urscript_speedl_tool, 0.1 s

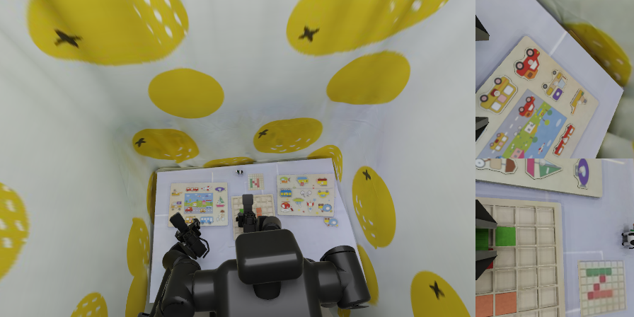R 9 1199 234, -11 91 41, 99 10 5, 24. L -261 1158 172, -36 82 44, 78 0 63, 79. Camera 1249, -2 91 41, 100 2 0

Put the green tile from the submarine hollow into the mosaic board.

speedl(in_tool([-0.022, 0.015, 0.054, -0.05, 0.01, 0.00]), a=5) # right
rq_move(212) # right
speedl(in_tool([0.000, 0.000, 0.000, 0.00, 0.00, 0.00]), a=5) # left
rq_move(63) # left
